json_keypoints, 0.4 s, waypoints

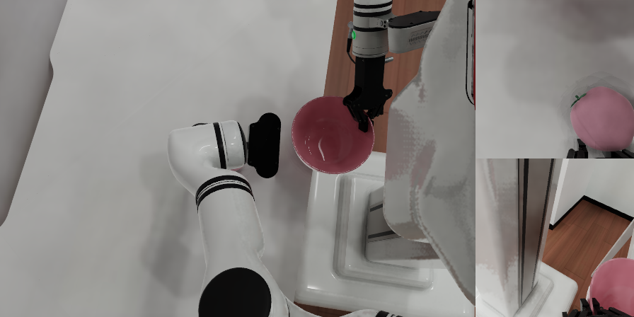R 48 -113 86, -22 65 -73, 83 51 21, 5. L 335 -33 23, 14 -23 -96, -8 97 -25, 25. Camera 244 168 792, 4 -25 -97, -99 -16 0
{"right": {"points": [74.2, -191.6, 172.8, 37.8, -119.8, 82.9, 58.6, -107.0, 88.2]}, "left": {"points": [318.7, -4.9, 138.7, 333.2, -11.4, 17.6, 336.8, -54.5, 28.6]}}

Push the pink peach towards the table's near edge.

{"right": {"points": [38.9, -178.3, 161.1, -7.9, -112.7, 71.6, 6.7, -99.7, 75.8]}, "left": {"points": [291.3, -5.8, 139.1, 297.8, -12.4, 17.5, 302.1, -54.7, 27.8]}}
